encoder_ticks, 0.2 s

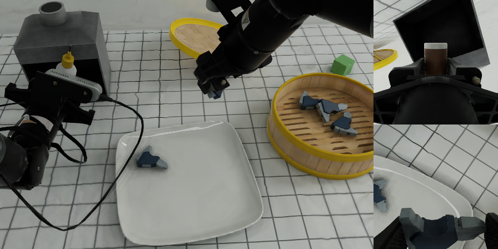R joints 35 114 -106 1 55 0, 415 9 178, 39 30 -87, 60 -80 -1, 57. L joints -2 116 -45 4 -58 21, 499 285 106, 99 -6 -15, 11 92 39, 35. Camera -4 67 527, 68 -1 -74, -3 -100 -1
2444,3345,847,2057,2679,2052,57,2029,3365,1533,2095,1383,2282,35

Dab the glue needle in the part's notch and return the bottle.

2474,3423,723,2113,2720,2042,42,2011,3302,1547,2148,1383,2553,18
